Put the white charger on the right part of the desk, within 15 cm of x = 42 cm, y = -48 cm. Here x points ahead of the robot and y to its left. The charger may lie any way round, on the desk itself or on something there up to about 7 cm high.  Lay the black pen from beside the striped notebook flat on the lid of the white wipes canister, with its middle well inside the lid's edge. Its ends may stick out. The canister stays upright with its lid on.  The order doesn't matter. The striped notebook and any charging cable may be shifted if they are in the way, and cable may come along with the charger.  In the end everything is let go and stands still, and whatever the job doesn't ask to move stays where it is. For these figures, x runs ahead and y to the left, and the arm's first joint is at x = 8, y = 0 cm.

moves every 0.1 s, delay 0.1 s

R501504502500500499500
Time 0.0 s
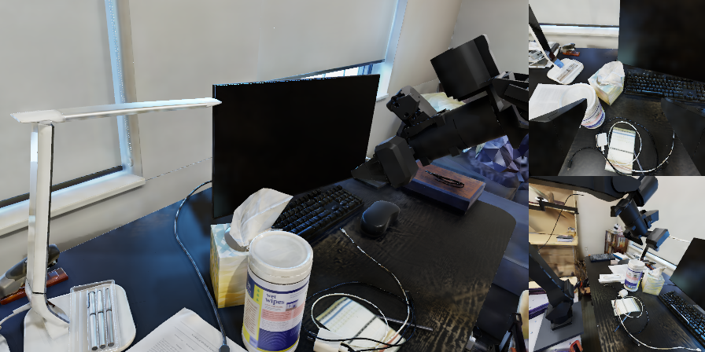C527 R545565387438563546559500581087

R505516507500499495500
R511532513500498490500
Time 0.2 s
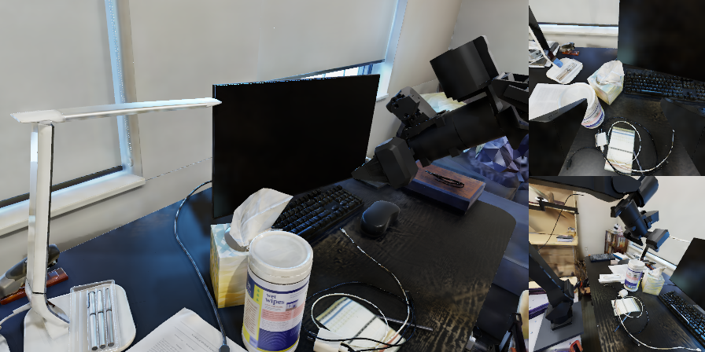C527 R545565388438564546559500581086

R519548518500497485500
R527560520499495482500
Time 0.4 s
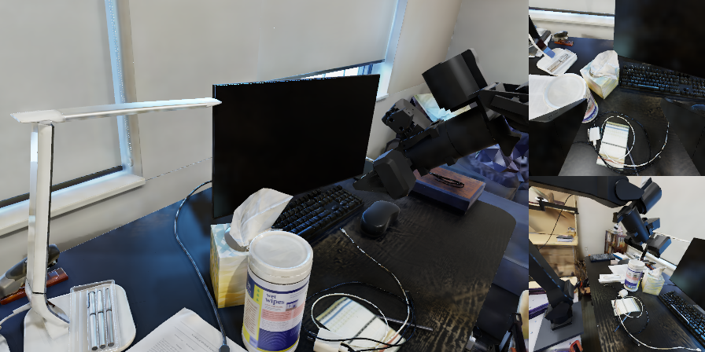C527 R549574391444569545558494581086

R535569517497494480500
R542574513495493480500
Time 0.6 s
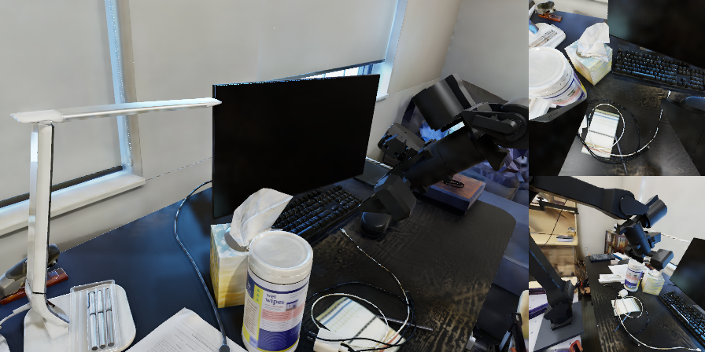C527 R555586395452577542554488583086

R548576505493491481500
R551574497491490483500
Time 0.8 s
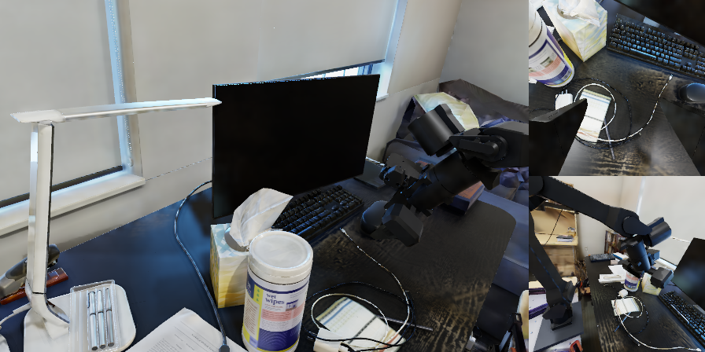C527 R564601397461584537547485587086

R552570488490490485500
R548564479489490489500
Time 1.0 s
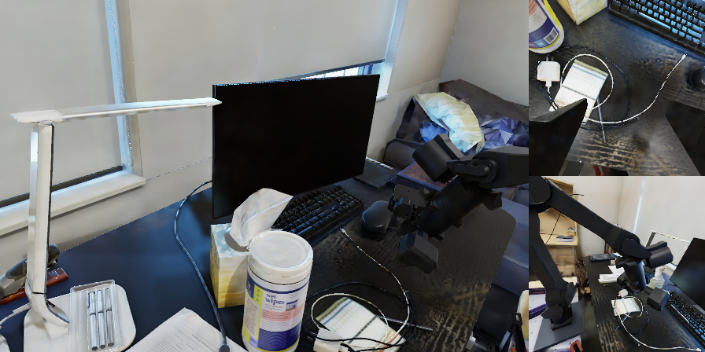C527 R573613397467589530541485590086

R543556473488491492500
R536546471489492495500
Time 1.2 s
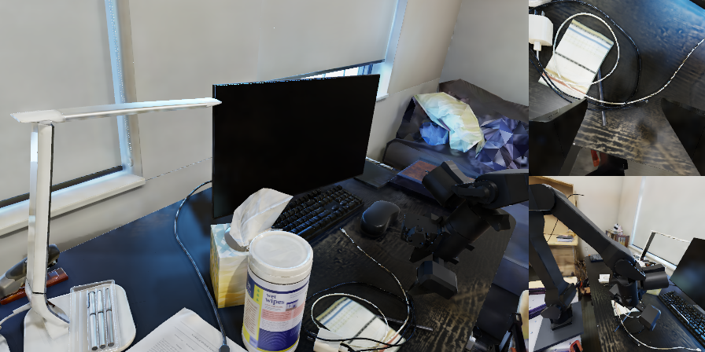C527 R585628391474595519532490594086

R528535472491493497500
R519524477493495498500
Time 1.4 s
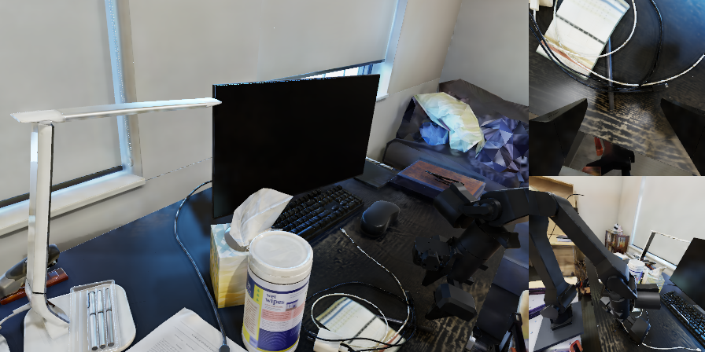C527 R592637385476597510527497596086

R511514485496497499500
R504506494
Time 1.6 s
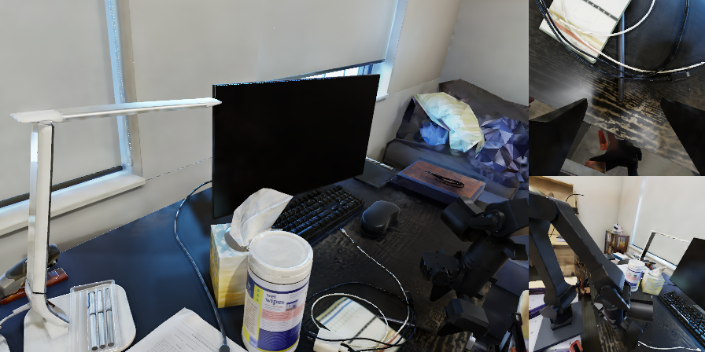C527 R595641381477597505524500597086

R500502499
hold
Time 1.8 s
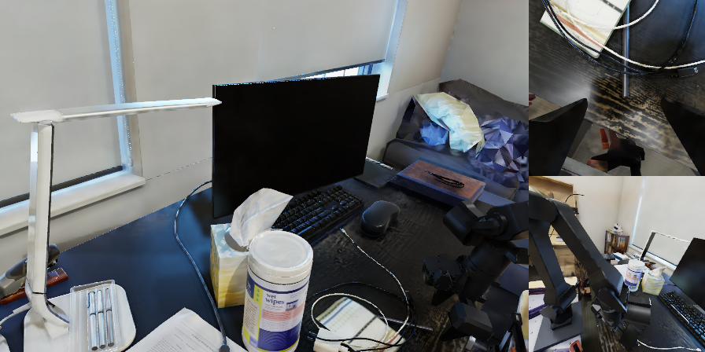C527 R596642380477597505524501597086

hold
hold
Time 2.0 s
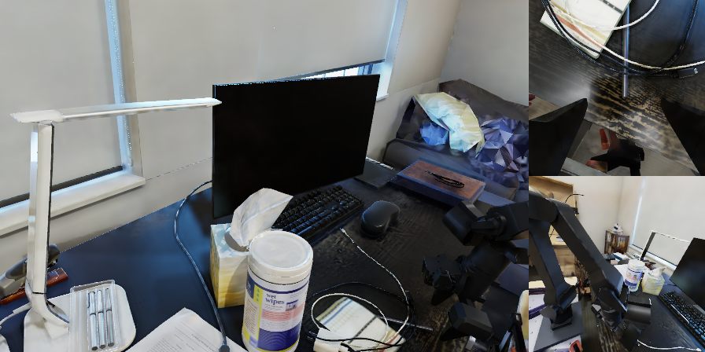C527 R596642380477597505523501597086

hold
R499502501500500500460
R498505501500500500460
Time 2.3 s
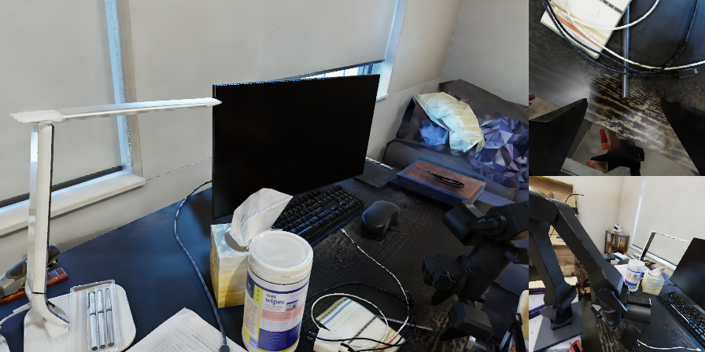C527 R596642380477597505523501597079

R497506502500500500460
R498506501500501500477
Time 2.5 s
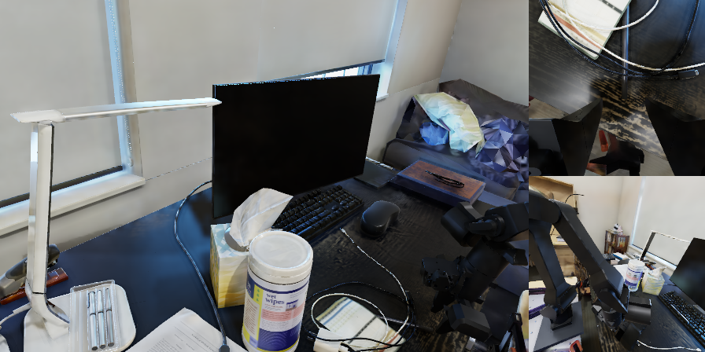C527 R595643381477597505523501597050

R498504501
R498504501
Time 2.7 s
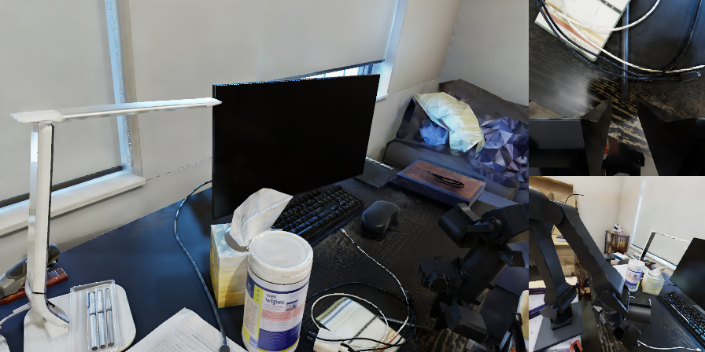C527 R595644381476597505524501597028

R498504502
R498504502
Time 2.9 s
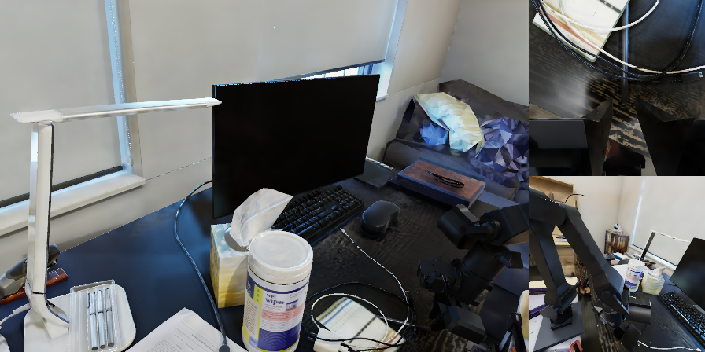C527 R594645381476597505524501597026

R499504501
R499505500
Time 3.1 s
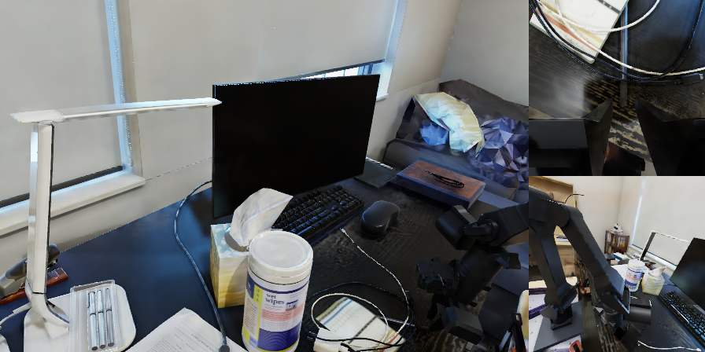C527 R594645381476597505524501597026

R499505500
R499504500
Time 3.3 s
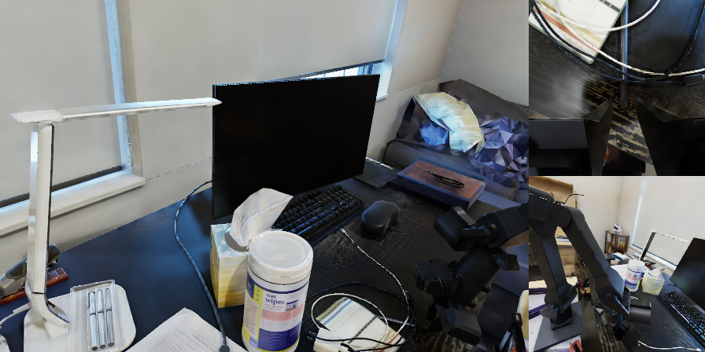C527 R594646381476597505524501597026

R499504500
R499505501
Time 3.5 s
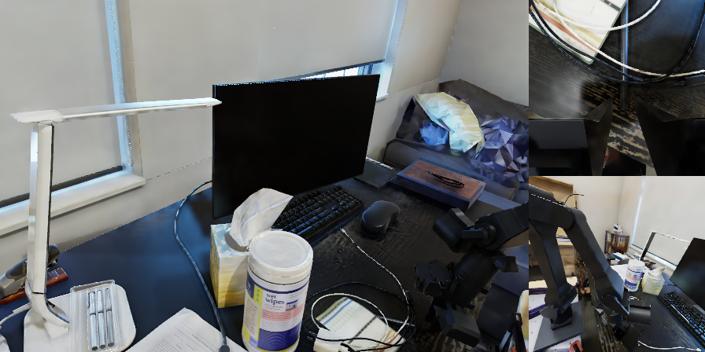C527 R593647381476597505524501597026

R499505500
R499503500
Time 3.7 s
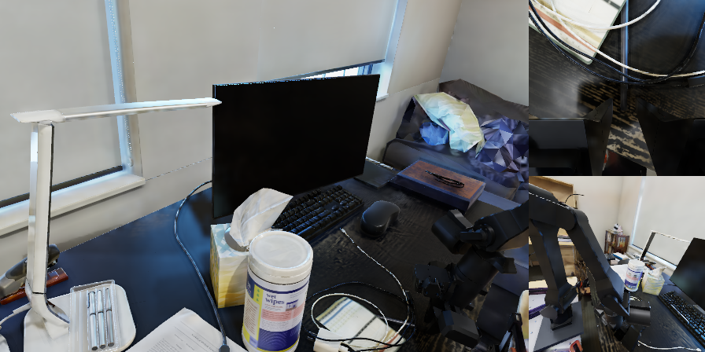C527 R593648382476597505524501597026

hold
hold
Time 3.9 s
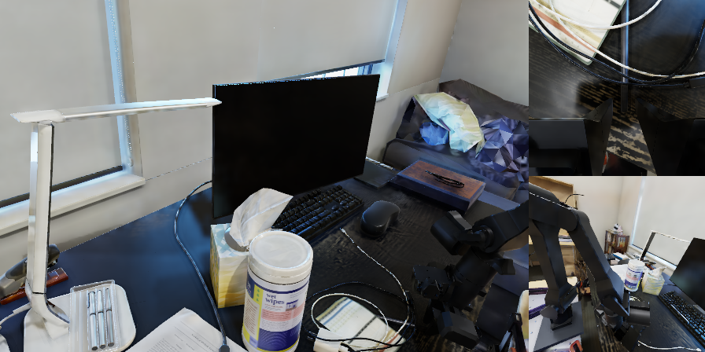C527 R593649382476597505524501597026

hold
hold
R500500500500500500474
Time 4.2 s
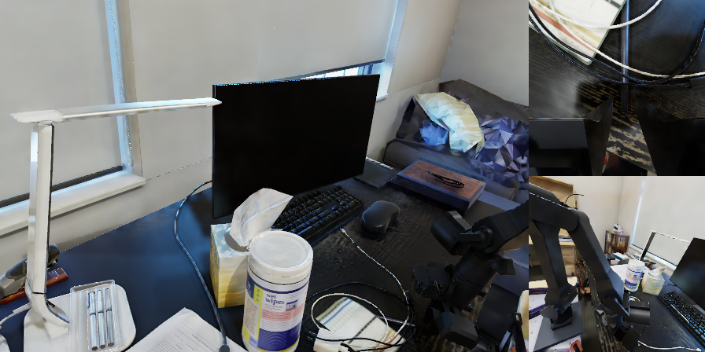C527 R593649382476597505524501597026

R500500500500500500474
R500500500500500500488
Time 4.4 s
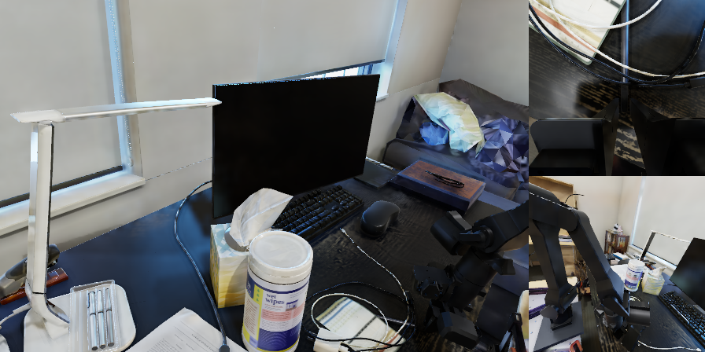C527 R593649382476597505524501597010

R500500500500500500494
R500499500500500500494
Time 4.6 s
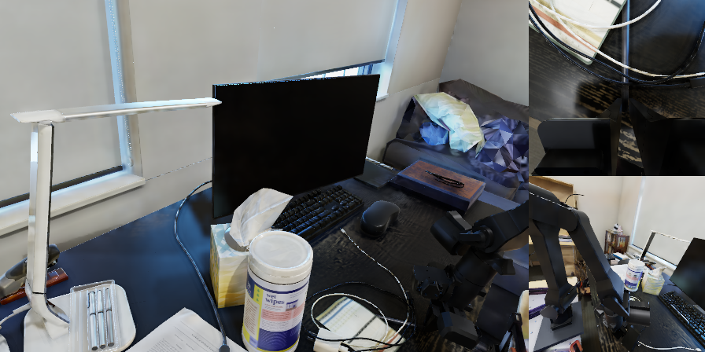C527 R593649382476597505524501597007

R500500500500500500494
R506498499500500499494
R512498497
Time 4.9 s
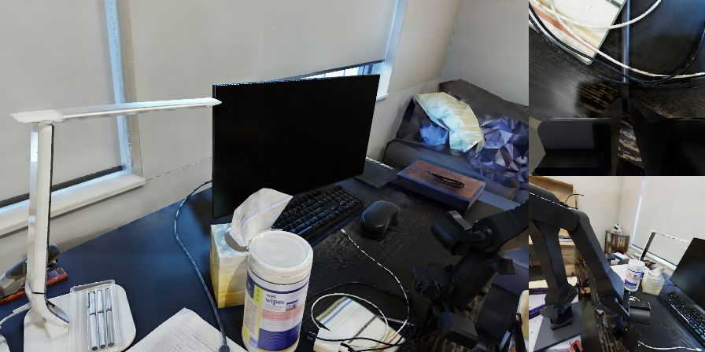C527 R593649382477597505524501597007

R514497496499500498494
R514497495
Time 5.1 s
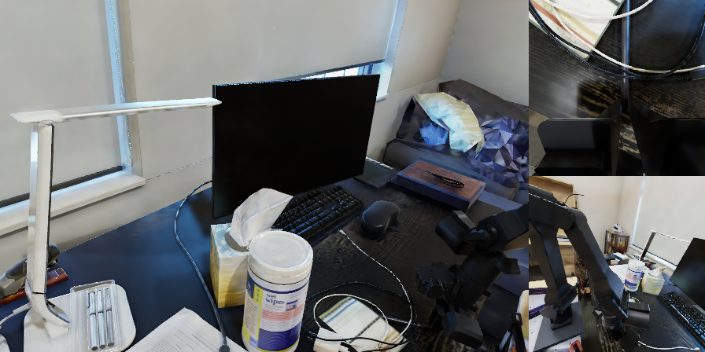C527 R595648381477597505524501597007

R513497496499500498494
R514497496499500497494
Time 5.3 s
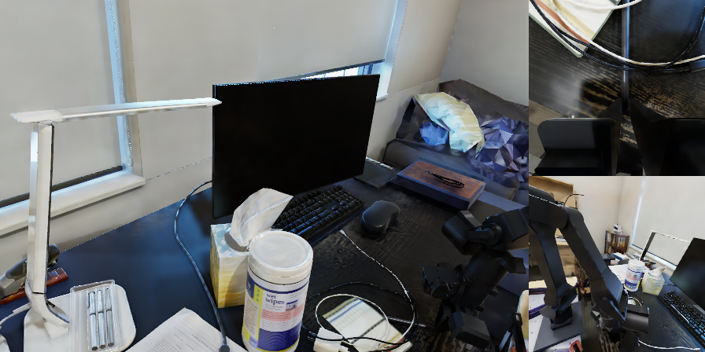C527 R599647380479598504525502597007

R514497496
R509498498
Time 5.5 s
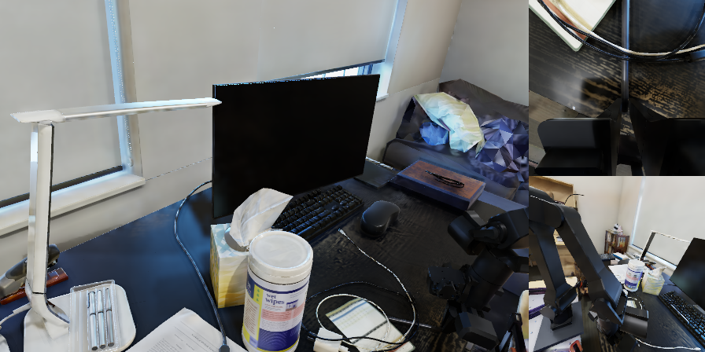C527 R601647380480598503525502597007

R509498497500500499494
R512497497500500498494
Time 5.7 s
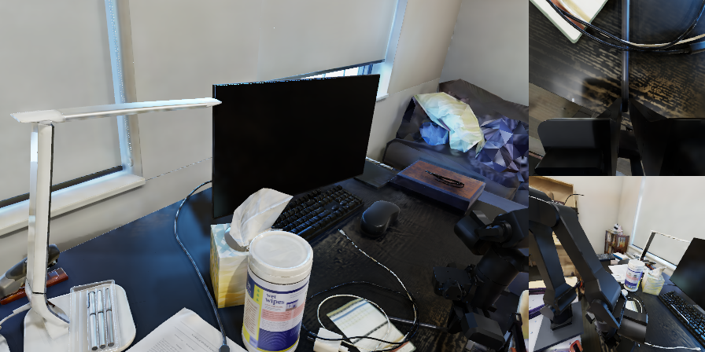C527 R603646379481598503524501597007

R515497496499500497494
R514497497
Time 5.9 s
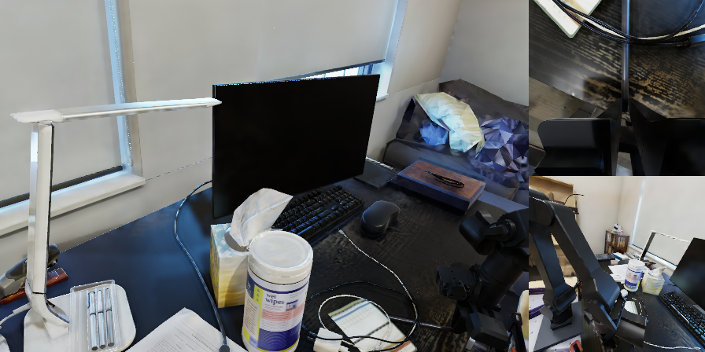C527 R606646378483598503525501597007

R509498498
R509498498500500498494
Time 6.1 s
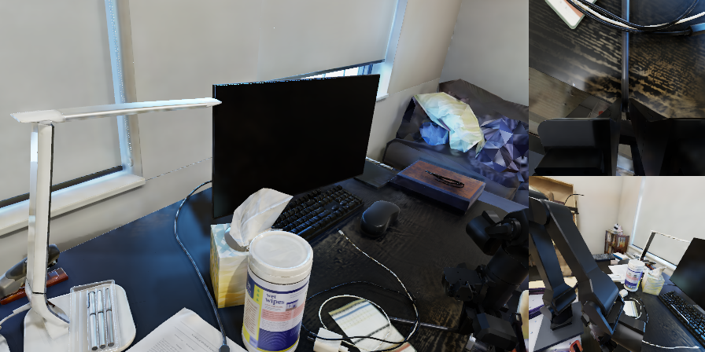C527 R609645378484599502524502597007

R511497496
R514497496499500498494
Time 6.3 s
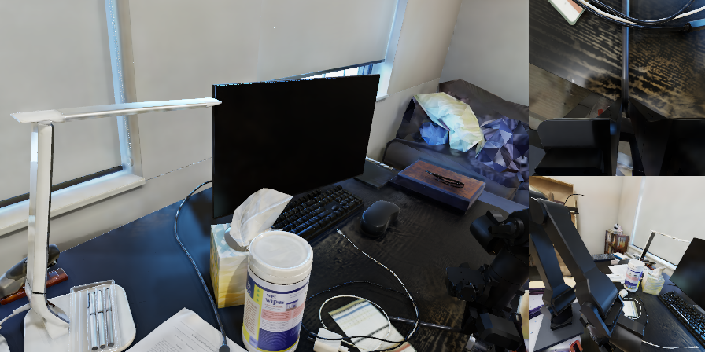C527 R610645378485599503525501597007

R514497496499499498494
R510498498
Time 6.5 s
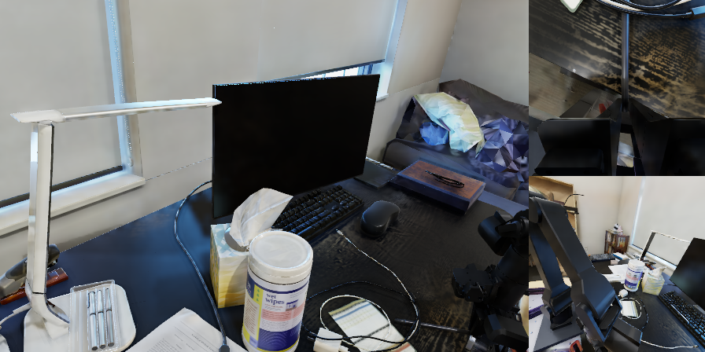C527 R612644377486599502525502597007

R509498498500500498494
R509497498
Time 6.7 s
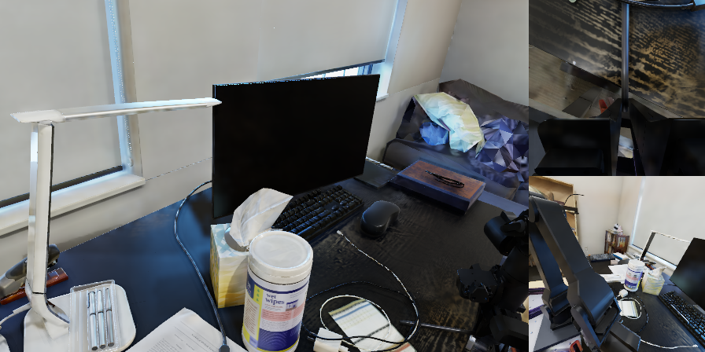C527 R615644376487599501524502597007

R510497498500500498494
R510498498
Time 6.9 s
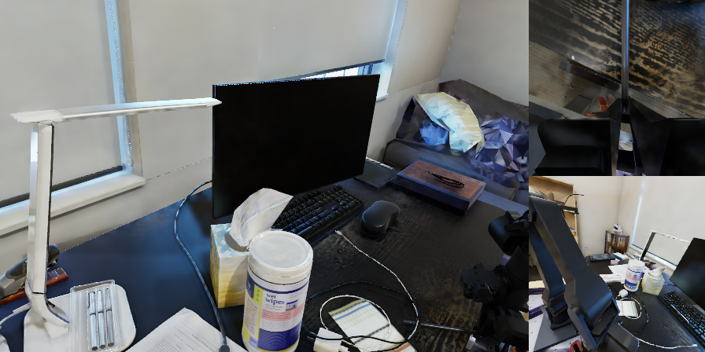C527 R617643375488599501525502597007

R508498498
R507498498500500499494
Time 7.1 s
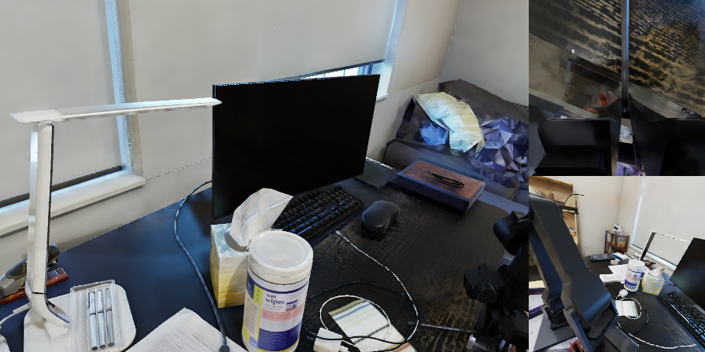C527 R618643375489599501524502597007

R506498499
R504499499
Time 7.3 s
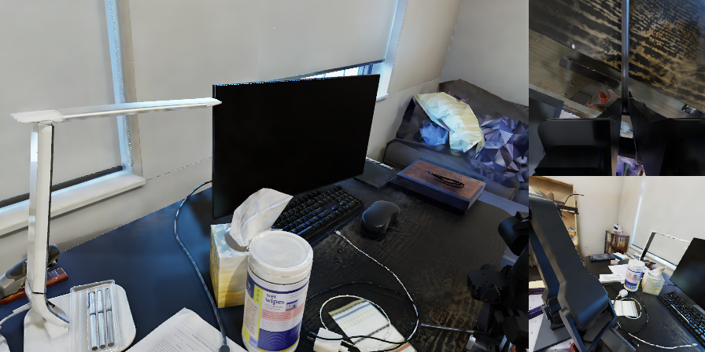C527 R620643375489599501524501597007

R506495499500500499494
R508491499
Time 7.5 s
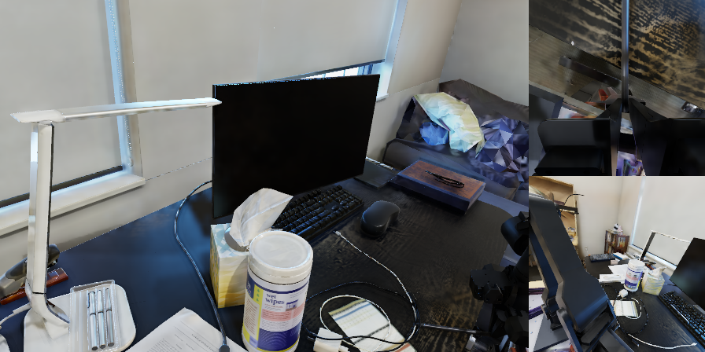C527 R621642375490600501525501597007

R510489498499500498494
R509490498
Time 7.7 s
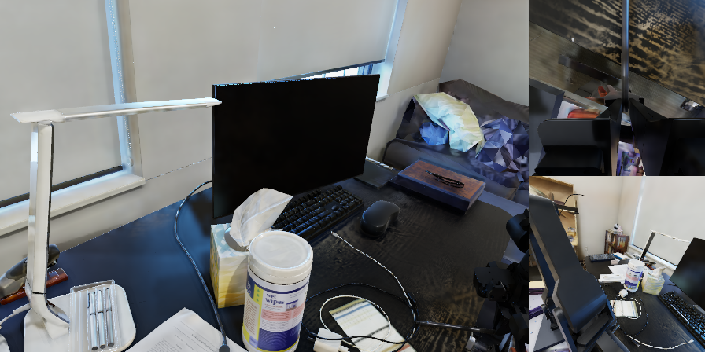C527 R622641375491600501525501597007

R505495498
R502499500
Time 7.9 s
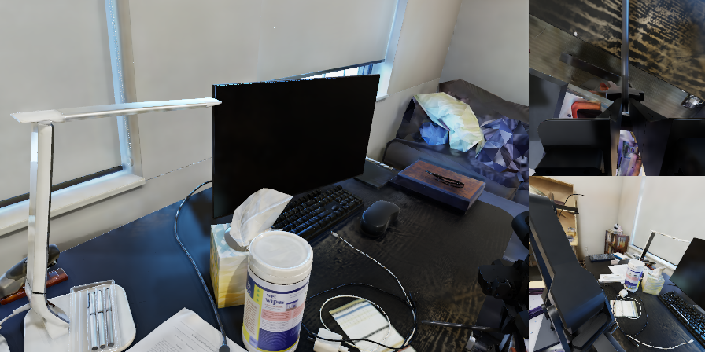C527 R625639374492600500524502597007

hold
hold
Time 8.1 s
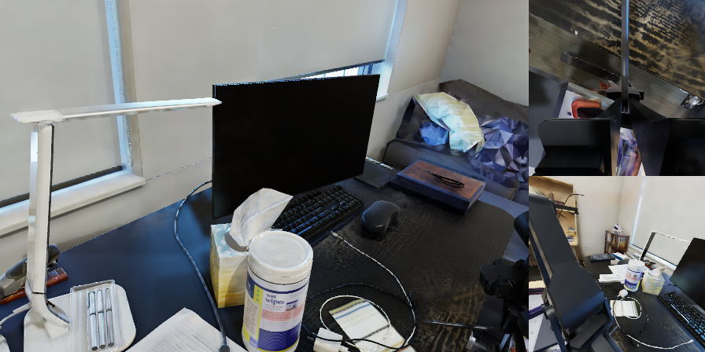C527 R625638374492600500524502597007

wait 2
R499498501
R494492505501500500494
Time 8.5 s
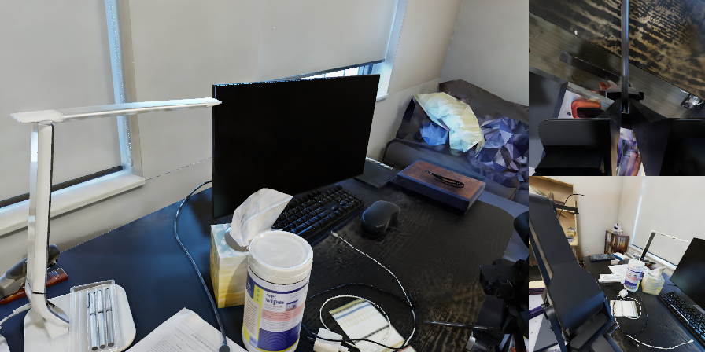C527 R625638374492600500524502597007

R486484511
R477477515502499501494
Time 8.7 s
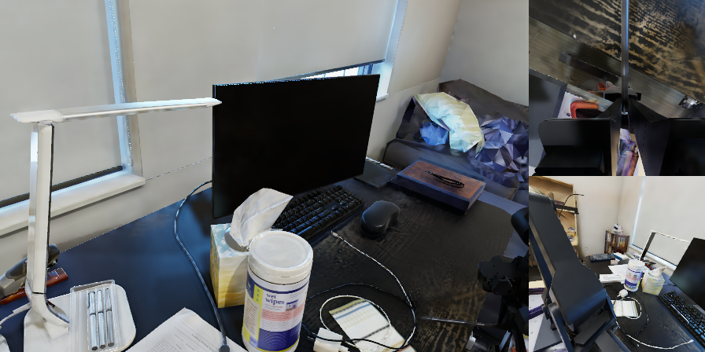C527 R623636376492600501524501597007

R469470515503499502494
R462465512503499503494
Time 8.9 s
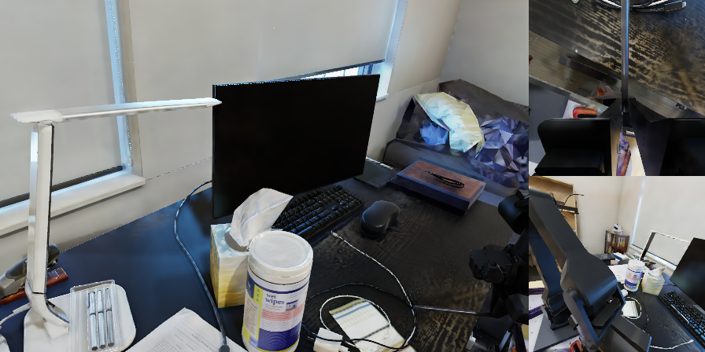C527 R620633378492600502524500597007

R456460508503499503494
R452456500502499504494
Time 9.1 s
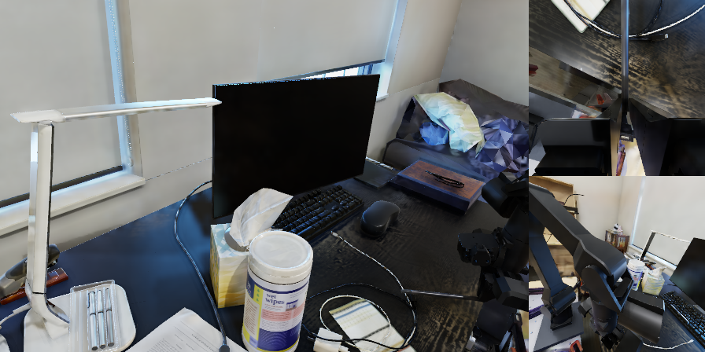C527 R612626380491599504523498597007

R451454491502499505494
R453455483501499506494
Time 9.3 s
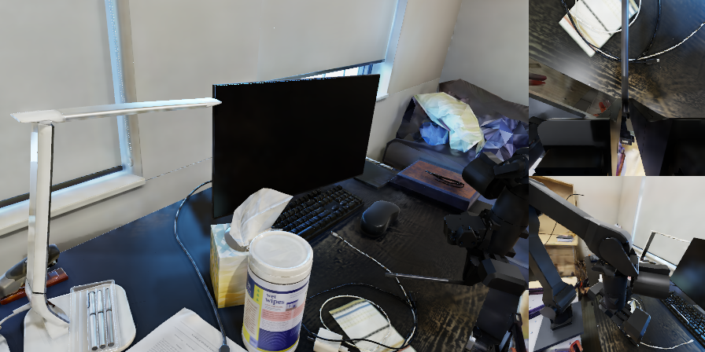C527 R600615381488599506522497598007

R458457477500498506494
R464459473499498505494
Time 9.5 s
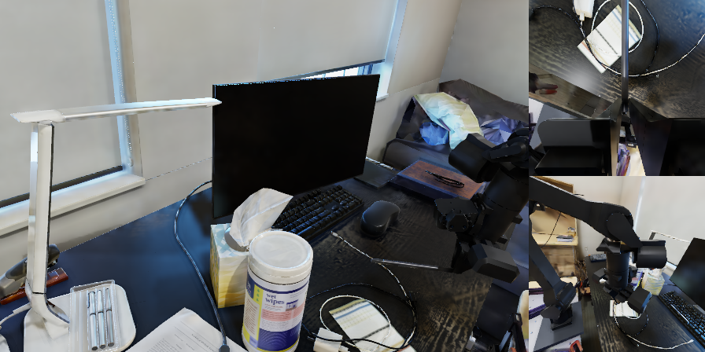C527 R591606377484598506521497598007

R471464471499499505494
R480471473498499505494
